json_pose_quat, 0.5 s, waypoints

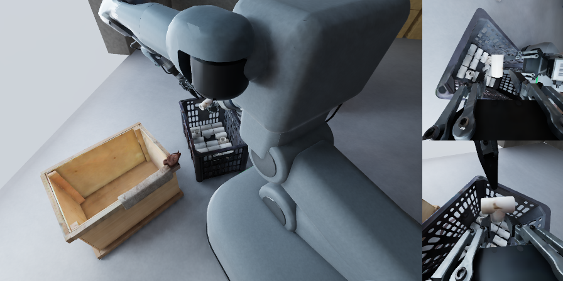R 419 -11 237, 73 8 -68, 26 -95 16, 32. L 459 14 290, -47 -42 -77, -81 -13 57, 49. Camera -273 395 906, 56 -34 -75, -52 -85 -1
{"right": {"position": [0.419, -0.011, 0.237], "rotation": [0.021, 0.904, 0.150, 0.399], "gripper": 0.032}, "left": {"position": [0.459, 0.014, 0.290], "rotation": [0.329, 0.749, -0.571, -0.065], "gripper": 0.049}}

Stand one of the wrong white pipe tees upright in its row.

{"right": {"position": [0.419, -0.011, 0.238], "rotation": [0.020, 0.904, 0.149, 0.400], "gripper": 0.022}, "left": {"position": [0.440, -0.003, 0.259], "rotation": [0.330, 0.745, -0.576, -0.069], "gripper": 0.048}}
